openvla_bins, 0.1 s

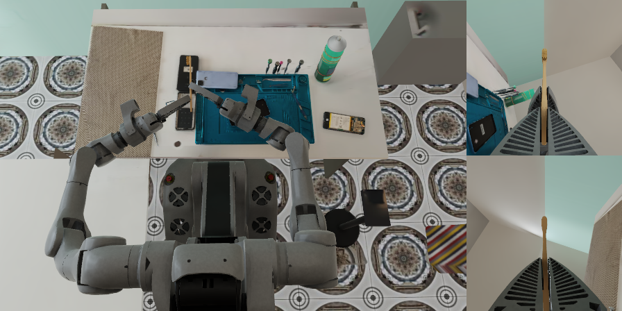R -132 -228 1146, -88 -48 -5, -3 -5 100, 9. L -156 -185 1147, 86 -51 0, 2 3 -100, 9. Camera 1244, 1 -31 -95

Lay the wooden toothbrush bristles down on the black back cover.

128 128 128 128 128 128 0 128 128 128 128 128 128 73
